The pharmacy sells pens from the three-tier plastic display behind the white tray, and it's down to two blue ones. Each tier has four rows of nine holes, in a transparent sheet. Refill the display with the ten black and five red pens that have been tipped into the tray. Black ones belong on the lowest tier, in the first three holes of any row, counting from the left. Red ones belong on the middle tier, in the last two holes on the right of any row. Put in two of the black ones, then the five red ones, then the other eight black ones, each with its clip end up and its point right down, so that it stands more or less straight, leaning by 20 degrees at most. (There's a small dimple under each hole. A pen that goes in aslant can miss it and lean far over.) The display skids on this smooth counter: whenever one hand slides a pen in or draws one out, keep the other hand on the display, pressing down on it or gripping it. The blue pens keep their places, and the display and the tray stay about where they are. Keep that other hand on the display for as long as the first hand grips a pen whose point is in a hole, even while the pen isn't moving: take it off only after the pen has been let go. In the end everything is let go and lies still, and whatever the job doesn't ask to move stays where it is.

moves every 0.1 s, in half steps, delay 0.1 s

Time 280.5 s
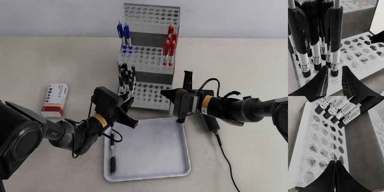C558 R515660359421538548514435574000 L486657350553537576582500443017

R504520492494500496500 L486478459511510509500
R504520492494500496500 L498482464511516519500
R504520492494500496500 L510490471514522529500
R504520492494500496500 L519498473512526535500
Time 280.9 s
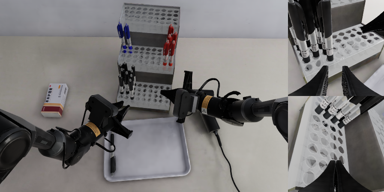C558 R515660359421538548514435574000 L485656344555538574579506439017

R504520492494500496500 L521506475510528539500
R504520492494500496500 L525506473510530539500
R504520492494500496500 L523504475512530539500
R504520492494500496500 L523500477514530537500
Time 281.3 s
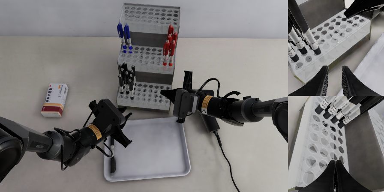C558 R515660359421538548514435574000 L487659338556549566563527427017

R502520492494500496500 L521498479514532537500
R504520492494500496500 L521496479514532537500
R504520492494500496500 L519496477514532537500
R504520492494500496500 L517496477514532537500
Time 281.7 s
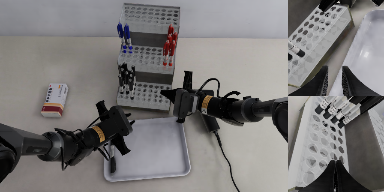C558 R515660359421538548514435574000 L489661334556557560544540420017

R504520492494500496500 L513496479514532535500
R504520492494500496500 L511496479514532535500
R504520492494500496500 L509494479516534535500
R504520492494500496500 L507494480516534535500
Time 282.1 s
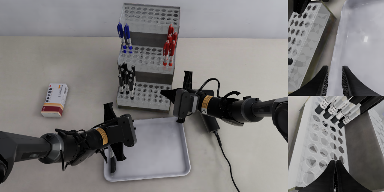C558 R515660359421538548514435574000 L490662330553566553519551416017

R504520492494500496500 L505492480516534535500
R504520492494500496500 L503492480514534533500
R504520492494500496500 L501494482514534533500
R504520492494500496500 L501498482514534535500
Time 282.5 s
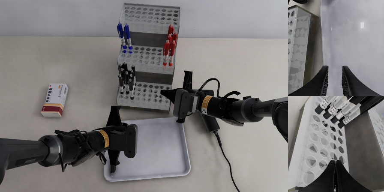C558 R515660359421538548514435574000 L490663325549573547492558419017

R504520492494500496500 L499500484512536535500
R502520492494500496500 L497500484512534535500
R504520492494500496500 L493500486510532533500
R504520492494500496500 L493500484510534533500
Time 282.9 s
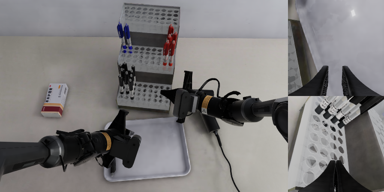C558 R515660359421538548514435574000 L488665321541581541461556427017

R504520492494500496500 L491500486510534533500
R504520492494500496500 L489498487510536533500
R504520492494500496500 L487496489510536533500
R504520492494500496500 L487494489508536534500
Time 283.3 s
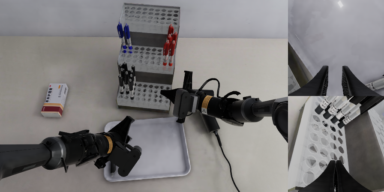C558 R515660359421538548514435574000 L486666319533587538441550437017

R504520492494500496500 L485494489508536534500
R504520492494500496500 L485492489508534534500
R504520492494500496500 L483492491506532534500
R504520492494500496500 L482490493508534534500
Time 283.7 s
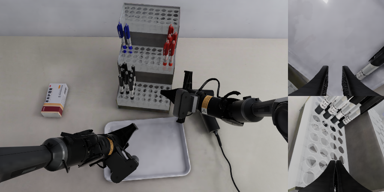C558 R515660359421538548514435574000 L483667316521592534419536454017

R504520492494500496500 L480488493506536536500
R504520492494500496500 L480486493506536536500
R504520492494500496500 L480484493506536534500
R504520492494500496500 L482484495506532530500
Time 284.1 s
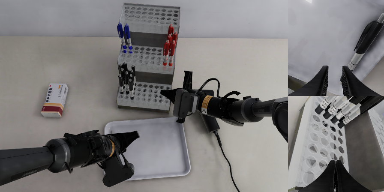C558 R515660359421538548514435574000 L479666314511594533407522469017

R504520492494500496500 L484486497503526524500
R504520492494500496500 L488484499503524522500
R504520492494500496500 L488484501503522520500
R504520492494500496500 L488482501503522520500
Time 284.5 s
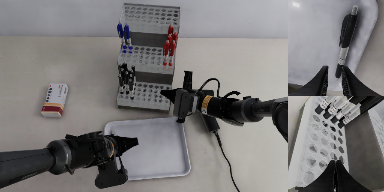C558 R515660359421538548514435574000 L476666313503595533402508483017

R504520492494500496500 L490484501503518516500
R504520492494500496500 L496486502503512510500
R504520492494500496500 L500490502502506504500
R504520492494500496500 L502490504
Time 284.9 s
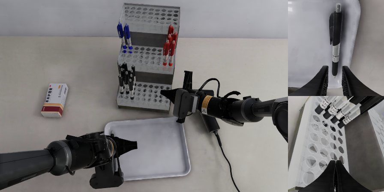C558 R515660359421538548514435574000 L474665312498594533400500491017

R504520492494500496500 L504490504
R504520492494500496500 L502490504
R504520492494500496500 L502492504
R504520492494500496500 L502494502
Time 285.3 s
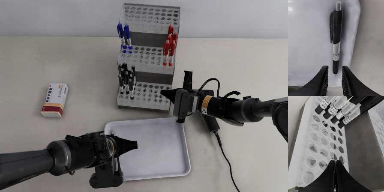C558 R515660359421538548514435574000 L475664313498594533400501492017

R504520492494500496500
R504520492494500496500
R504520492494500496500
R504520492494500496500
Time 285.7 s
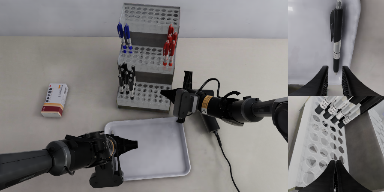C558 R515660359421538548514435574000 L475663313498594534400500493017

R504520492494500496500
R504520492494500496500
R504520492494500496500 L500520502
R502520492494500496500 L498540504
R504520492494500496500 L498554504
R504520492494500496500 L496560502498498500500
R504520492494500496500 L496552502
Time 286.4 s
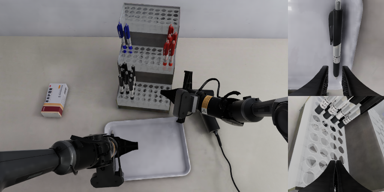C558 R515660359421538548514435574000 L475669314497594535400499494017

R504520492494500496500 L498544504
R504520492494500496500 L496538504
R504520492494500496500 L494534504
R504520492494500496500 L494526500
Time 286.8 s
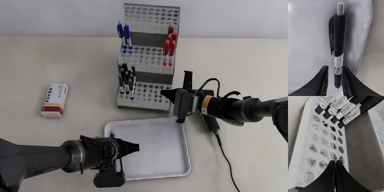C558 R515660359421538548514435574000 L475674315497594535400499495017

R504520492494500496500 L492518496
R504520492494500496500 L494514494
R504520492494500496500 L492514494
R504520492494500496500 L492514494
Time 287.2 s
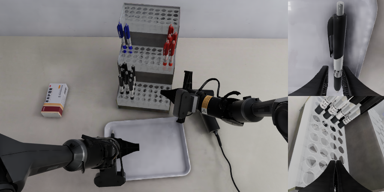C558 R515660359421538548514435574000 L475674316497594535400499495017

R504520492494500496500 L492514494
R504520492494500496500 L494512494
R504520492494500496500 L492510494
R504520492494500496500 L492508494498498502483
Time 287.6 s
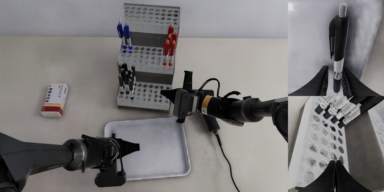C558 R515660359421538548514435574000 L476675316499594535400501494017

R504520492494500496500 L490508497498498504483
R504520492494500496500 L494504498500498502491
R504520492494500496500 L496504498500498502491
R504520492494500496500 L494504496500498502491
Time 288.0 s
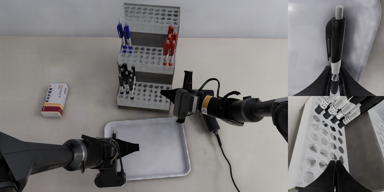C558 R515660359421538548514435574000 L476675316499594535400501493009

R504520492494500496500 L496490496
R504520492494500496500 L496476496
R504520492494500496500 L496456496
R504520492494500496500 L500436500
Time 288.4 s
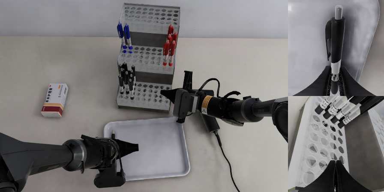C558 R515660359421538548514435574000 L474674314496594533400499492009

R504520492494500496500 L506444504
R504520492494500496500 L515458509504502494491
R504520492494500496500 L517472511504502494491
R504520492494500496500 L519474513506502494491
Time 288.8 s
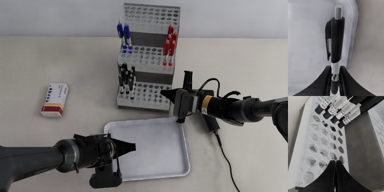C558 R515660359421538548514435574000 L472670313494595532400497492009

R504520492494500496500 L519474513506502494491
R504520492494500496500 L519476513506502494491
R504520492494500496500 L515480511506502494491
R504520492494500496500 L508488506
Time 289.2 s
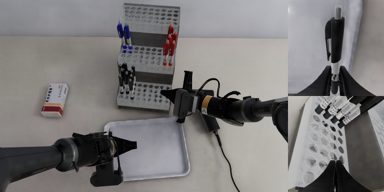C558 R515660359421538548514435574000 L474668315496594533400499493009

R504520492494500496500 L504494502
R504520492494500496500 L504498502
R502520492494500496500
R504520492494500496500
R504520492494500496500
R504520492494500496500
R504520492494500496500 L504500508501488490491
R504520492494500496500 L507500518503476480491
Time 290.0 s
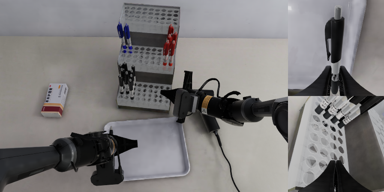C558 R515660359421538548514435574000 L474667315497594534400500492009

R504520492494500496500 L509500524502468472491
R504520492494500496500 L510500528504464466491
R504520492494500496500 L509500526502464466491
R504520492494500496500 L507500524502464466491
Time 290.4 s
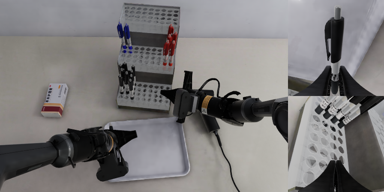C558 R515660359421538548514435574000 L476667320506593537405517473009

R504520492494500496500 L507500524500464466491
R504520492494500496500 L507498524500464466491
R504520492494500496500 L505498524500464466491
R504520492494500496500 L505498522498464464491
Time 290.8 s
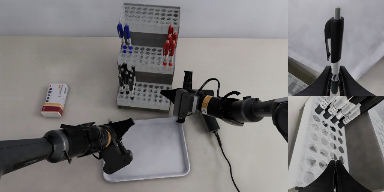C558 R515660359421538548514435574000 L478666324516590540417534455009

R504520492494500496500 L503496522496466464491
R504520492494500496500 L505496522496466464491
R504520492494500496500 L505494520496464462491
R504520492494500496500 L505494520496464462491
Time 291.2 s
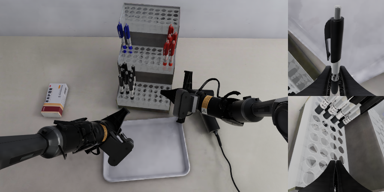C558 R515660359421538548514435574000 L479664328525587543434548442009

R504520492494500496500 L503492520494464462491
R504520492494500496500 L503490522494464460491
R502520492494500496500 L501490520494466460491
R504520492494500496500 L501488520492466458491
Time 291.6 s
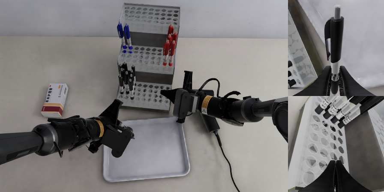C558 R515660359421538548514435574000 L479662332533582548458558430009

R504520492494500496500 L501488520492468460491
R504520492494500496500 L501486518492470460491
R504520492494500496500 L499486518492470458491
R504520492494500496500 L499486518492470458491
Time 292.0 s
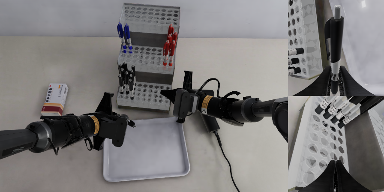C558 R515660359421538548514435574000 L479659336539576551480561424009

R504520492494500496500 L499484518490472459491
R504520492494500496500 L499482516490472459491
R504520492494500496500 L497482516488472457491
R504520492494500496500 L497482514488472457491
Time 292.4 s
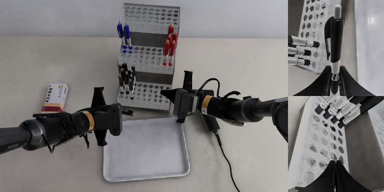C558 R515660359421538548514435574000 L479656339547569555506560420009

R504520492494500496500 L495480514488474457491
R504520492494500496500 L495480514490474457491
R504520492494500496500 L495478512489476455491
R504520492494500496500 L493476512487476455491
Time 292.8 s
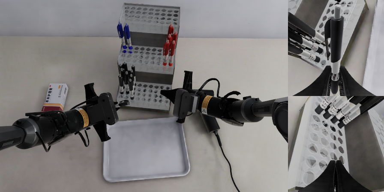C558 R515660359421538548514435574000 L478652342553561559531551420009

R504520492494500496500 L491476515485476453491
R504520492494500496500 L491476513485476453491
R504520492494500496500 L491476511487478455491
R504520492494500496500 L490476509487480455491
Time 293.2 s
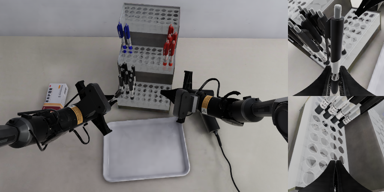C558 R515660359421538548514435574000 L476647345557552563552537423009

R504520492494500496500 L489472511485480453491
R504520492494500496500 L487472511485480451491
R504520492494500496500 L491476511485484453491
R504520492494500496500 L495478512488486457491
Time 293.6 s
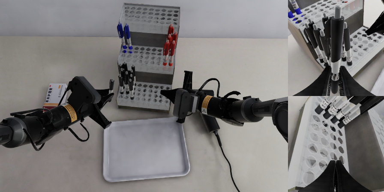C558 R515660359421538548514435574000 L474642348561540568569515429010

R504520492494500496500 L507492520490492468491
R504520492494500496500 L517502523495494480491
R504520492494500496500 L520504527497496486491
R504520492494500496500 L517500523499496490491
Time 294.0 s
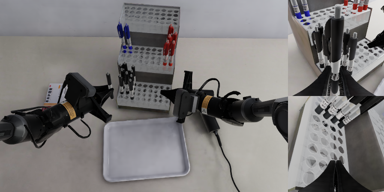C558 R515660359421538548514435574000 L475642351563536569573503432010

R504520492494500496500 L517500519500498492491
R504520492494500496500 L517500517500500494491
R504520492494500496500 L517502515
R504520492494500496500 L515502515
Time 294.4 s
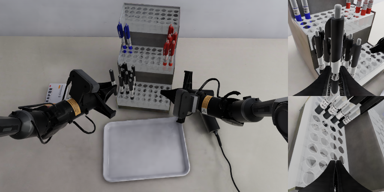C558 R515660359421538548514435574000 L477642354563535569573502432010

R504520492494500496500 L515506515
R504520492494500496500 L511506513
R504520492494500496500 L506506508
R504520492494500496500 L504506506
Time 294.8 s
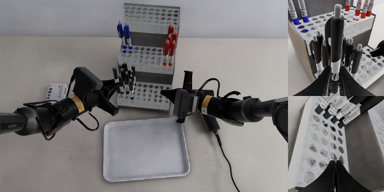C558 R515660359421538548514435574000 L479642355564534569573502432010

R504520492494500496500 L502506504
R504520492494500496500 L502506502
R504520492494500496500 L502506502
R504520492494500496500 L502504502
R504520492494500496500 L500504502
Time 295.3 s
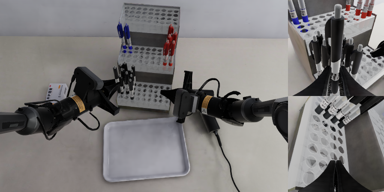C558 R515660359421538548514435574000 L479642356563534569573502432010

R504520492494500496500
R504520492494500496500
R504520492494500496500
R504520492494500496500
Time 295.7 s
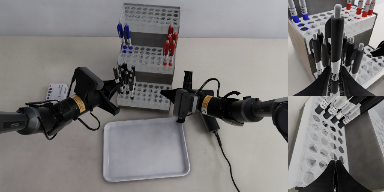C558 R515660359421538548514435574000 L479643356563534569574501432010

R504520492494500496500
R504520492494500496500
R504520492494500496500 L500506500
R504520492494500496500 L500514498500500502491
R504520492494500496500 L500522498
R504520492494500496500 L500524498
R504520492494500496500 L502530496
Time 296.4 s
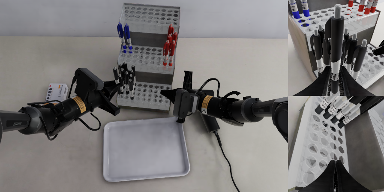C558 R515660359421538548514435574000 L479645356563535570574500433010

R504520492494500496500 L502534494
R504520492494500496500 L502536494
R504520492494500496500 L500532494
R504520492494500496500 L500526494
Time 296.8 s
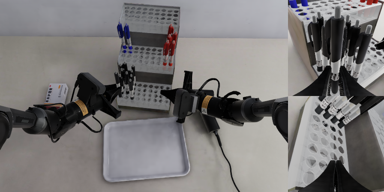C558 R515660359421538548514435574000 L479651357563535569574500433010

R504520492494500496500 L500522494
R504520492494500496500 L500520494
R504520492494500496500 L500520494
R504520492494500496500 L500518494
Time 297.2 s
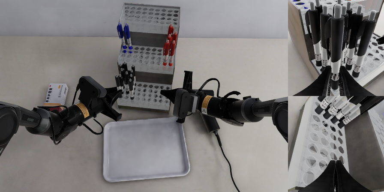C558 R515660359421538548514435574000 L479654357563535569574500433010

R504520492494500496500 L500518494
R504520492494500496500 L500512494
R504520492494500496500 L500508494
R504520492494500496500 L500504494
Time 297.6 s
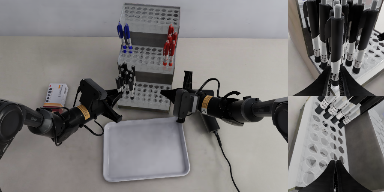C558 R515660359421538548514435574000 L479656356563535569574500433010

R504520492494500496500 L500504494
R504520492494500496500 L500504494
R504520492494500496500 L500504494
R504520492494500496500 L498502496
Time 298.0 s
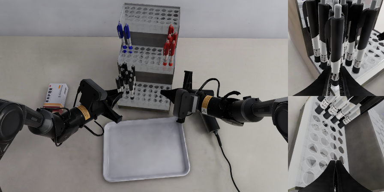C558 R515660359421538548514435574000 L479656356563535570574501433010

R504520492494500496500 L498502496
R504520492494500496500 L500502496
R504520492494500496500 L500502498
R504520492494500496500
R504520492494500496500
R504520492494500496500
R504520492494500496500
R504520492494500496500 L500502498498500500514
R504520492494500496500 L500502498498500500508
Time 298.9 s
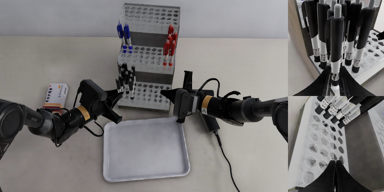C558 R515660359421538548514435574000 L479656356563534570574501432011

R504520492494500496500
R504520492494500496500
R504520492494500496500
R504520492494500496500
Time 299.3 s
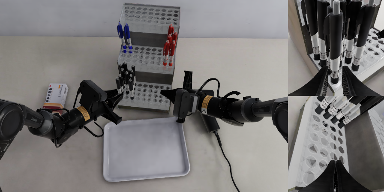C558 R515660359421538548514435574000 L479657356563535569574501432018

R504520492494500496500
R504520492494500496500 L492496492
R504520492494500496500 L483494483502500500500
R504520492494500496500 L474490471
R504520492494500496500 L466482468
R504520492494500496500 L452468465508500498500
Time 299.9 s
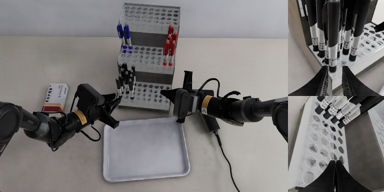C558 R515660359421538548514435574000 L476658351563538568574499433018

R504520492494500496500 L442458463508502498500
R502508496496500498500 L436450464508502498500
R502498498498500498500 L434448466508502496500
R502492500500500500500 L444452469506502496500
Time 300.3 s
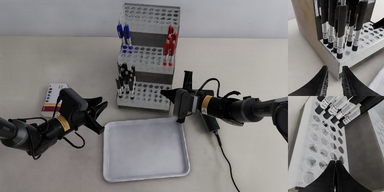C558 R515660359421538548514435574000 L466653346563536569574501433018

R502488500 L446456465504502498540
R502484500 L444460459502502500540
R502482500 L446466459500500500528
R504466498500500498514 L466480472500500500510
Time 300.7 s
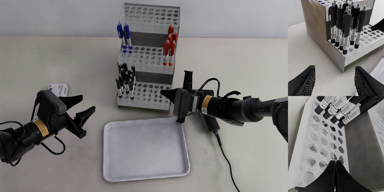C558 R515660359421539548514435575000 L456646340563534569574501432054

R508450496502500498506 L485490485
R523430487502500500516 L496496494
R539412478506500504513 L498496500
R535408482510500507508 L498496500
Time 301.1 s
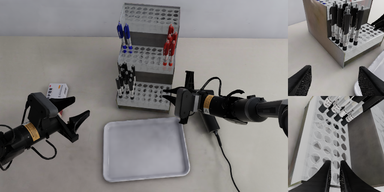C558 R517659356423544547511438577015 L454644337564535569573501432060

R543412478511502509528 L498496500
R544416471511502509527 L498496500
R542418470511500509514 L498496502
R535422474511498509500 L500496502
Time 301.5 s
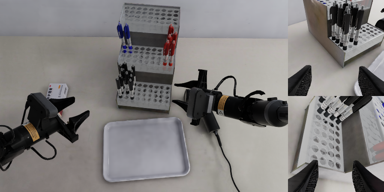C558 R526651351425544549513437577046 L453644337563535569573501432060

R529434484511496509515 L500496502
R526444491508496508514 L500496502
R522452495508494508507
R518454495508494508500
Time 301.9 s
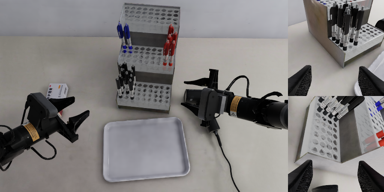C558 R532648350425544549513437577059 L454644337563535569573501432060

R514452497508494508500
R512452499508496508500
R512450501510496507500
R514448501510496507500
